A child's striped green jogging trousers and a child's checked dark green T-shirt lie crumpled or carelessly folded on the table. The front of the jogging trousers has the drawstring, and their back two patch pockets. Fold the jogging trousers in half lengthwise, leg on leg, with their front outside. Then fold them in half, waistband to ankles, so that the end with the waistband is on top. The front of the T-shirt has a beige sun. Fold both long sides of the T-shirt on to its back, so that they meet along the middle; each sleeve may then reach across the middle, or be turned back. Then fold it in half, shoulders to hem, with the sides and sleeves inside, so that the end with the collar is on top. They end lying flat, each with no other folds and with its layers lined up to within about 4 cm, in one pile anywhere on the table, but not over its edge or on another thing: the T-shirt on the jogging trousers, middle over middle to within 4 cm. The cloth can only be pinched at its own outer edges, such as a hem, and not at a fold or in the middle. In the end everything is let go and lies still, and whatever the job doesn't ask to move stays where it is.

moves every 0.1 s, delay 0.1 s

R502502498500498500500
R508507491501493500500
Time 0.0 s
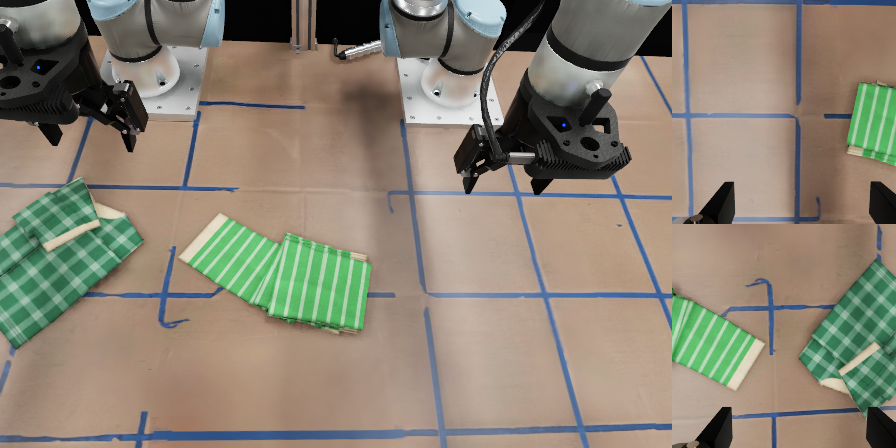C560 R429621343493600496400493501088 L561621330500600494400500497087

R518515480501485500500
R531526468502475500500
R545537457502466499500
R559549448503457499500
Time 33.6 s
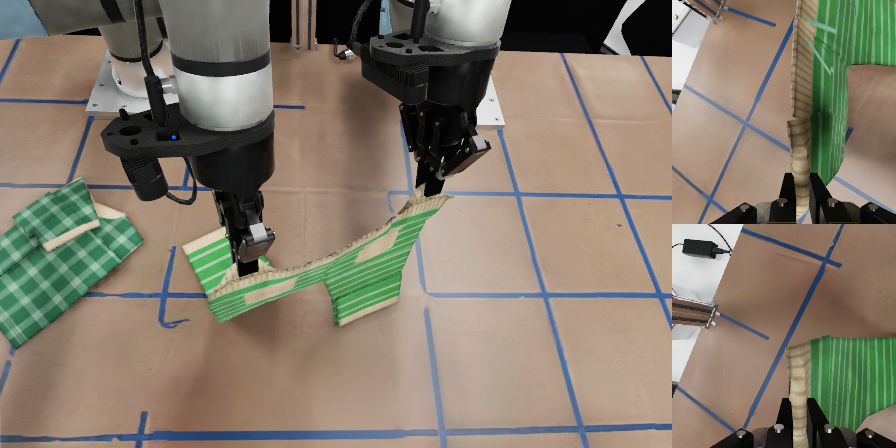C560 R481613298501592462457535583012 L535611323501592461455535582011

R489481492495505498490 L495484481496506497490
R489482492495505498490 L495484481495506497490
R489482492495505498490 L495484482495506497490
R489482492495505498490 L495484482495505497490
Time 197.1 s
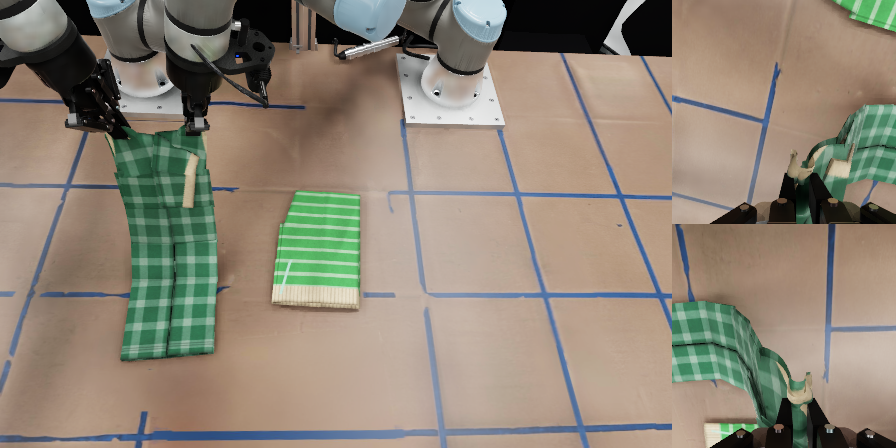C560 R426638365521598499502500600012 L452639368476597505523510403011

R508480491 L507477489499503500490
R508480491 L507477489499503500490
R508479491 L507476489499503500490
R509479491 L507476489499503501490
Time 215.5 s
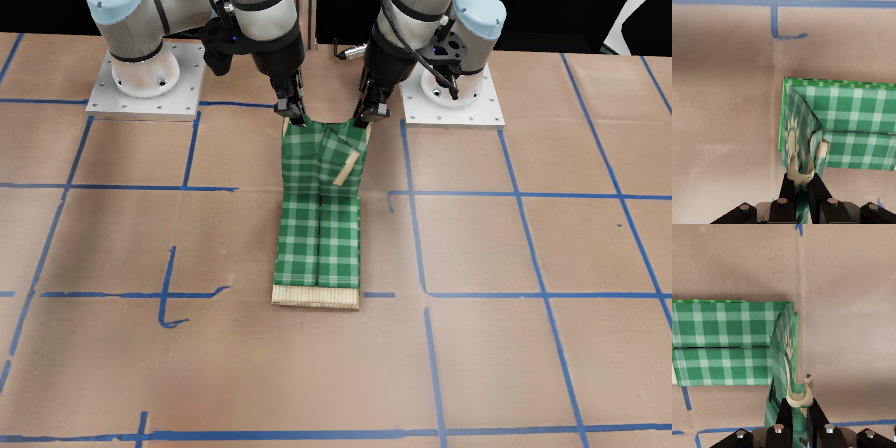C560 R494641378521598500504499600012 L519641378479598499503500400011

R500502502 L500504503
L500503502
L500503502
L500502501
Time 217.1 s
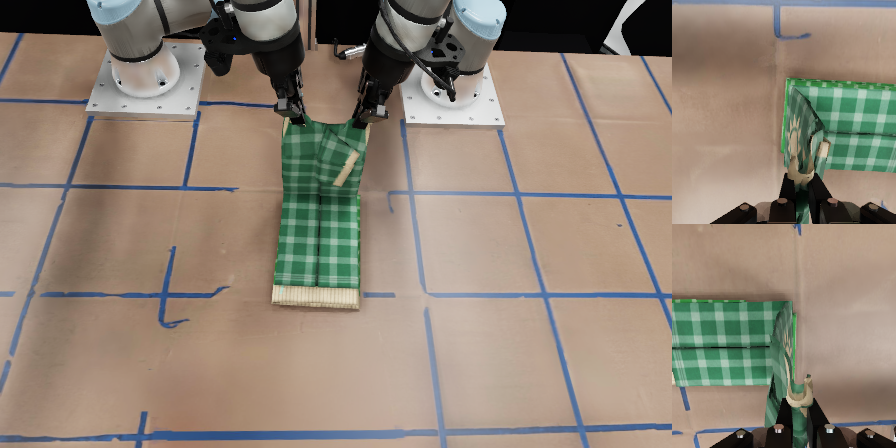C560 R494642379521598500504499600012 L518643378479598500503501400011

R498506484509499500490 L499505484509501500490
R498508481511499500490 L498506481511501500490
R498508482511499500490 L498506482511501500490
R498508481511499500490 L498507481511501500490
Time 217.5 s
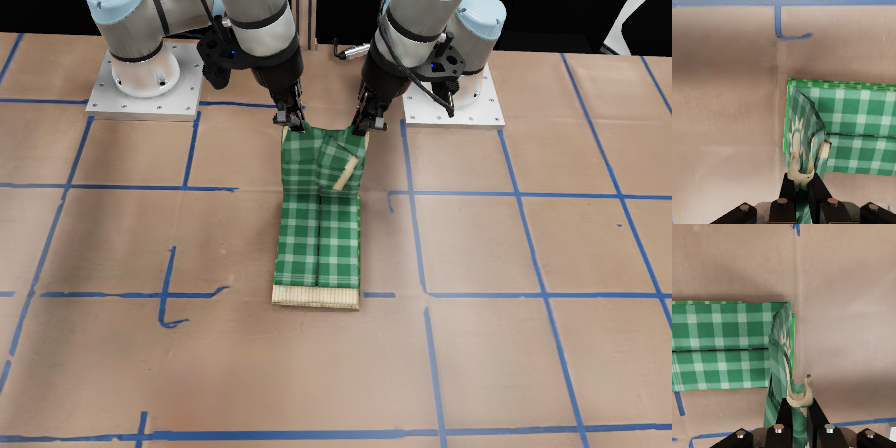C560 R494643376521598507503493600012 L518644375479598507502507400011

R498509480511499500490 L498508480511501500490
R498509479512498500490 L498508479512501500490
R498510478512498500490 L499509478512501501490
R498510478512498500490 L499509478512501501490
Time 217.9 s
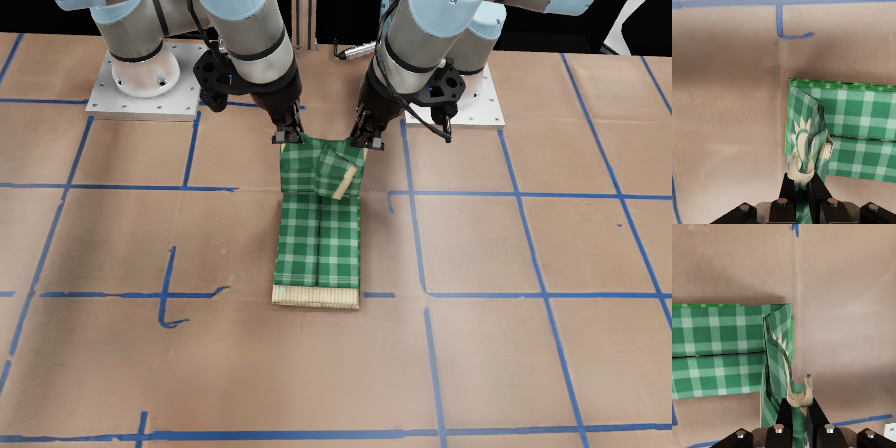C560 R493645370521596517502482598012 L518646370480596518501518402011

R498508483510499500490 L499507483509501501490
R498509483509499500490 L499507483509501501490
R498509483510499500490 L499508483509501500490
R498510481510499499490 L498509481510501500490
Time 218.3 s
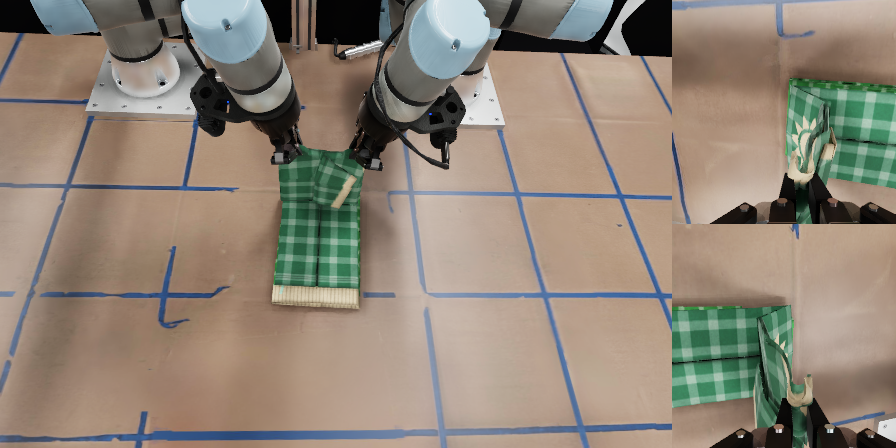C560 R493647367521595525501475597012 L517648366479595525500525403011

R498511480511499499490 L498510480511501500490
R498512479511499499490 L498510479511501501490
R498510482510499499490 L499509482509501501490
R498511482510499500490 L499509482509501501490
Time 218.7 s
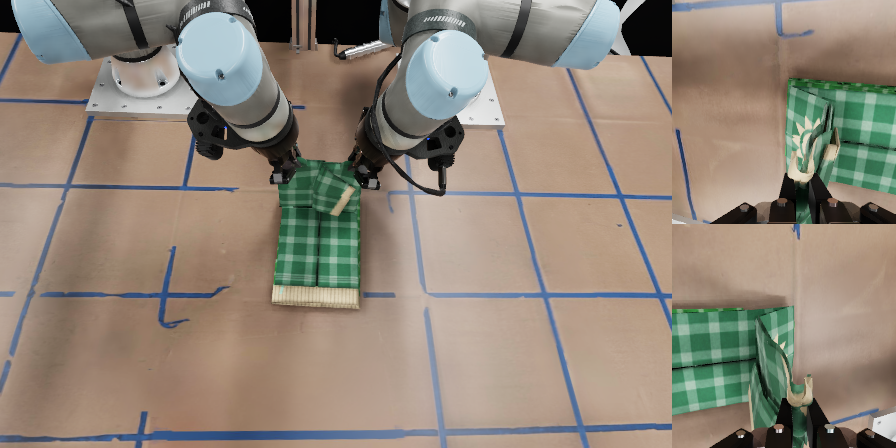C560 R493650362521592533500466594012 L517650362480592533499534406011

R498511482510499500490 L499510482509501501490
R499512481510499500490 L499511481510501501490
R499513480510499499490 L499511480511501501490
R499513480511499499490 L499512479511501501490
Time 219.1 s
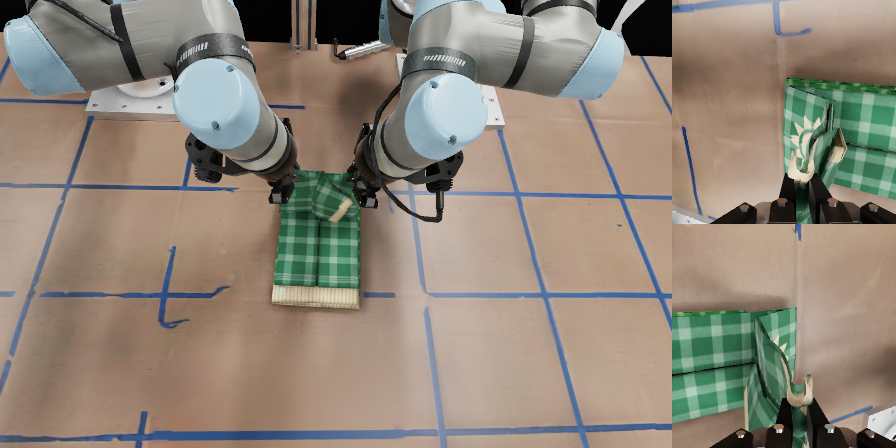C560 R492652357521589541499458591012 L517653357480589542498542409011

R499512482510499499490 L499511481510501500490
R499513482510499499490 L500511482510500500490
R499513482510499500490 L500512482510500500490
R499514482510499500490 L500513482510500501490
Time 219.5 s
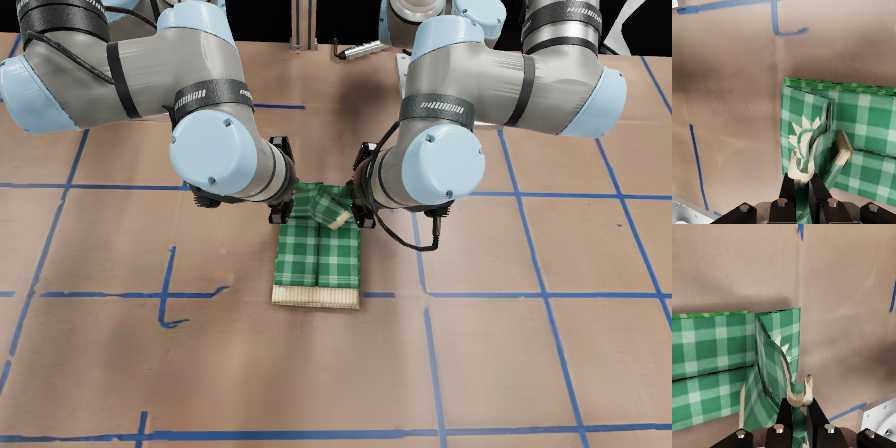C560 R492655353521585549498450587012 L516656353480585549497550413011

R499515482510499500490 L500514481510501501490
R499516481511499499490 L500515481510501501490
R499515482510499499490 L500514482510501501490
R499516483510500499490 L500515482510501501490
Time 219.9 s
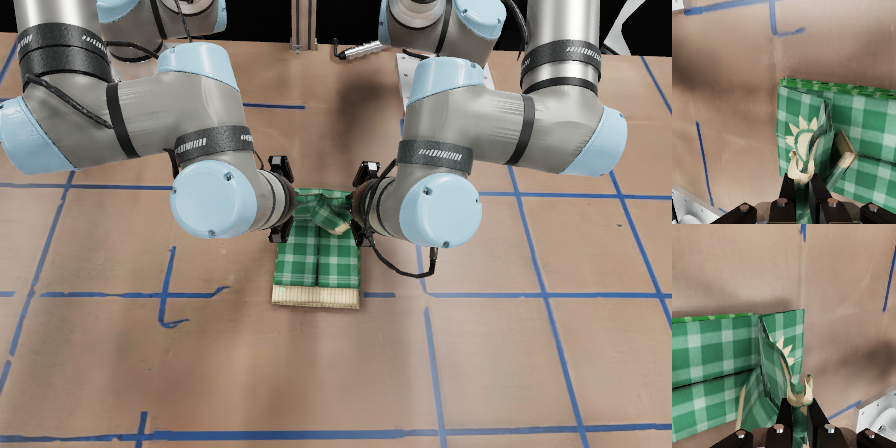C560 R492659349521580556497443582012 L516660348480580556496557418011

R499517483510500499490 L500515483510500501490
R500518484510500499490 L500516483509500501490
R500518484510499499490 L500517483509500501490
R500519484509499499490 L500517483509500501490
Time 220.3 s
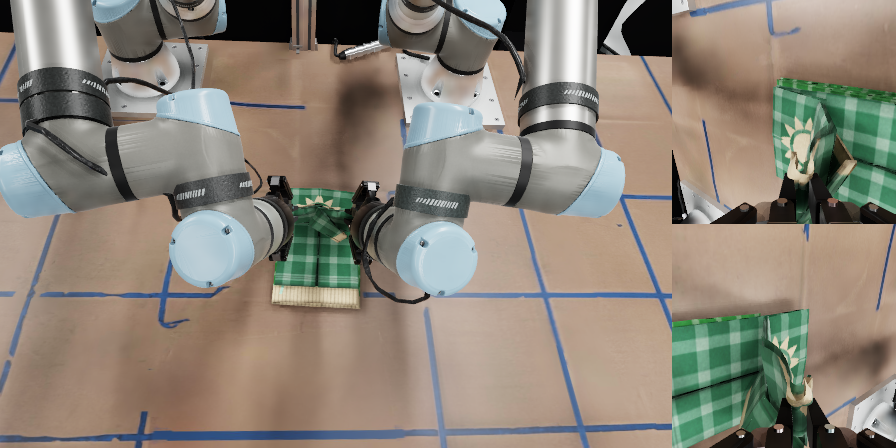C560 R492662345521576562497438578012 L516663345480576562495562422011

R499519483509499499490 L500518483509501501490
R499515487507499500490 L500514487508501501490
R499516487507500500490 L500515487507501500490
R499516488506500500490 L500515487506500500490
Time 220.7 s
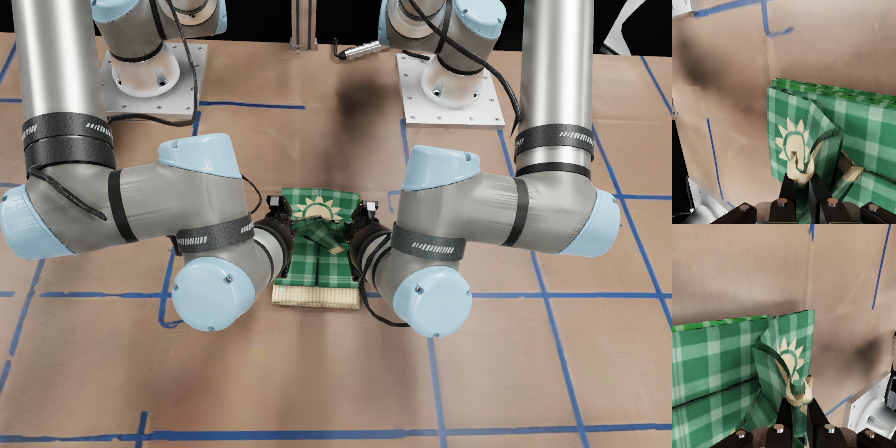C560 R492666342521571567496432573012 L516667341480571567495568427011

R499518487506500500490 L500517487505500500490
R499519486506500499490 L501518486505500500490
R500520486506500499490 L501519486505500501490
R500521486506499499490 L501519485506500501490
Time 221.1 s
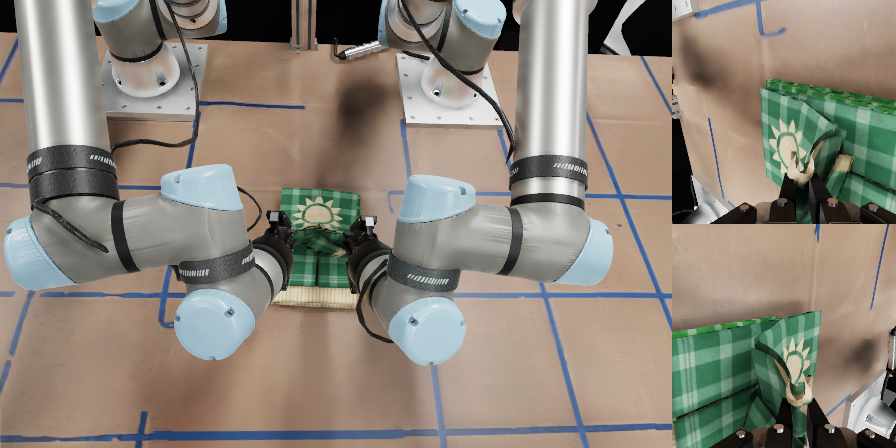C560 R492670339521568570496429570012 L516671338480568571494571430011

R500520486505499499490 L501519486506500501490
R499521487505499500490 L500519486505500501490
R499521487504500500490 L500520487504500500490
R499522487503500500490 L500521487
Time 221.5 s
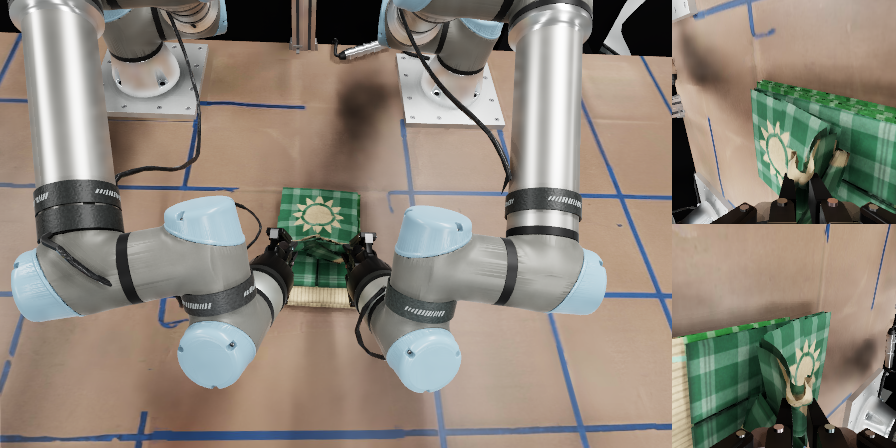C560 R492676335521564574495425566012 L516676335480564574494575434011

R499522487 L500521487
R499522488502500500490 L500521487502500500490
R499520489 L501519488
R499521489 L501519489
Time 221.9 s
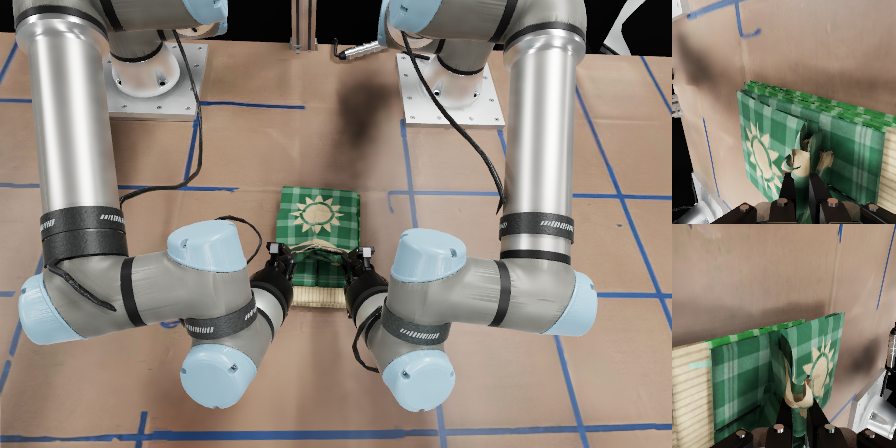C560 R492680332521563575495424565012 L516681332480563575494576435011

R499521490 L501519489
R499517492 L501516491
R499510494501500500514 L501509494501500501514
R499504496501500500506 L501503496500500501507
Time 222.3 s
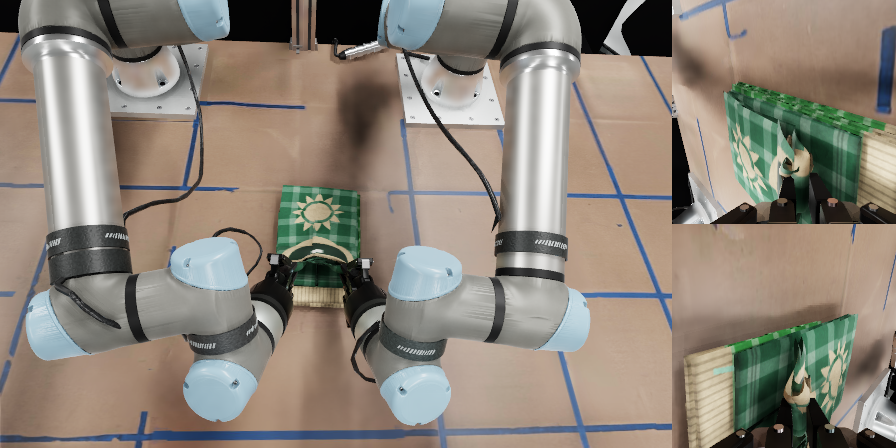C560 R492685330521562575495424564012 L516685330480562576494576436011

R499499497501500500514 L501497497500500501515
R499495499501500500514 L501494498500500500515
R498491497500500500508 L501489496500500500506
R498487495500500500507 L501486494500500500507
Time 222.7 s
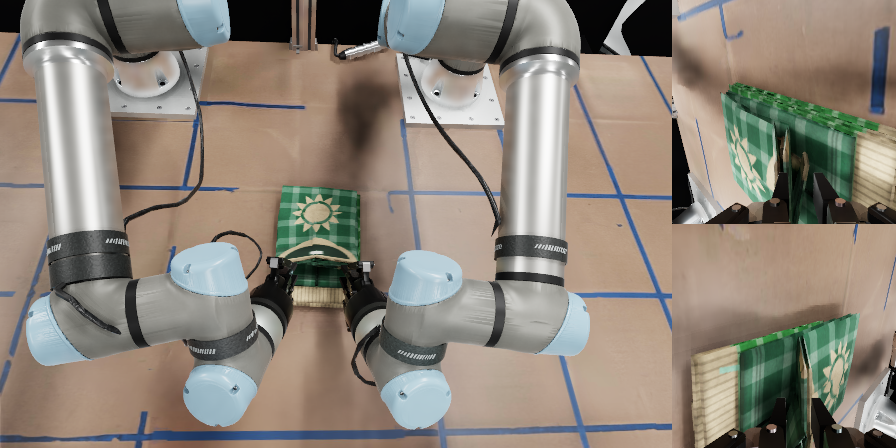C560 R492684330521562576495423564025 L516685329480562576493576436025

R497484493 L502482492
R497480491 L503480491
R496479490 L503479490
R497483492 L503483492
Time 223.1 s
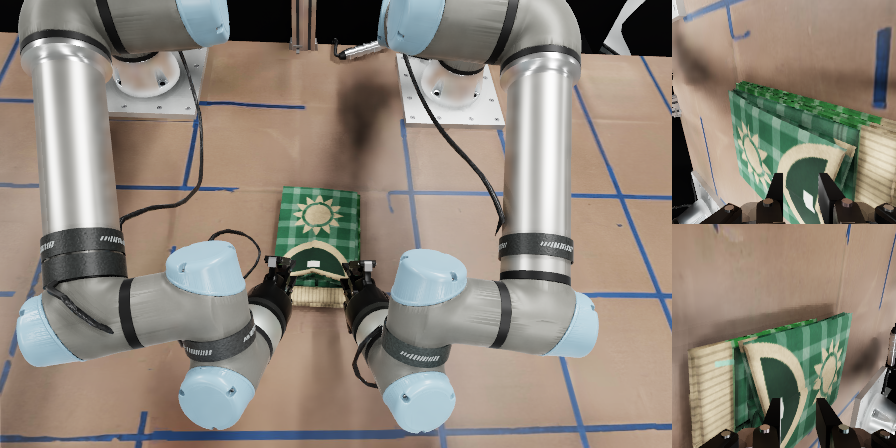C560 R492681328521562576495423564026 L516681328480562576493576436026

R497484492 L503483492
R497485492 L503483492
R497488493 L503487493
R498492495 L502491495
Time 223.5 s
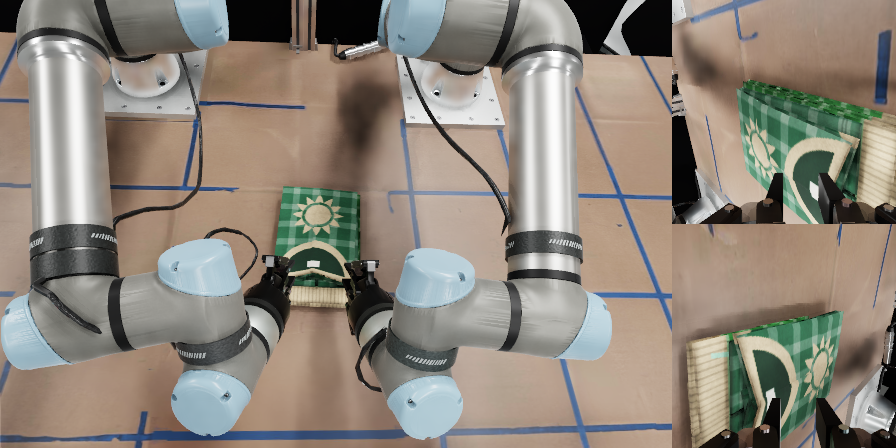C560 R491676326521562575495424564026 L517677326480562576493576436026

R498496497 L502494497
R498499498 L501497498
R499500499 L501498499
hold
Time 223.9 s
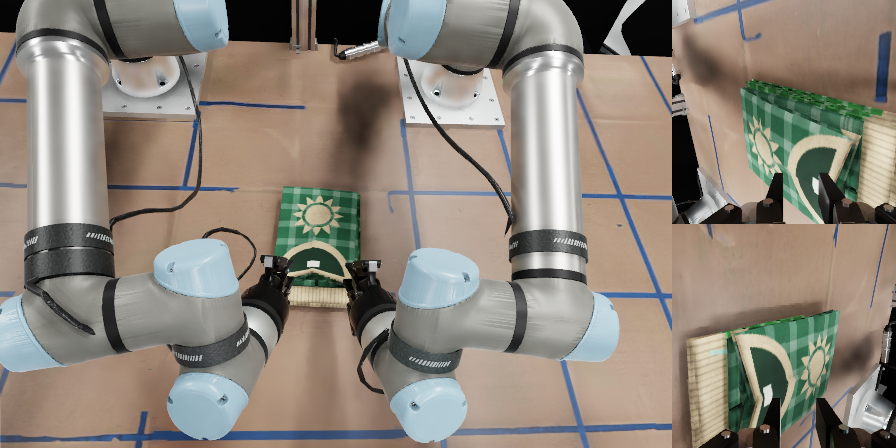C560 R491675325521562576495424564026 L517676325480562576493576436026

hold
hold
hold
hold
